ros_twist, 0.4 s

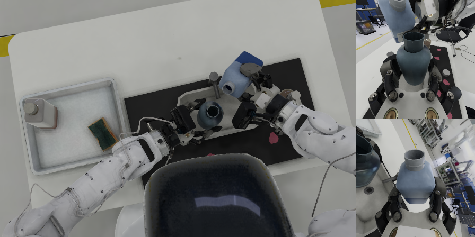R 413 -179 216, 75 63 -22, 55 -40 73, 73. L 336 -99 154, 35 -93 -9, -94 -35 -1, 73. Camera 160 20 1348, 15 -2 -99, -16 -99 0

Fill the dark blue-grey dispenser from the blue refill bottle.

right_twist: {linear: {x: -0.020, y: 0.027, z: 0.038}, angular: {x: -0.49, y: -0.42, z: 0.00}}
right_gripper: {position: 0.033}
left_twist: {linear: {x: 0.000, y: 0.000, z: 0.000}, angular: {x: 0.00, y: 0.00, z: 0.00}}
left_gripper: {position: 0.033}
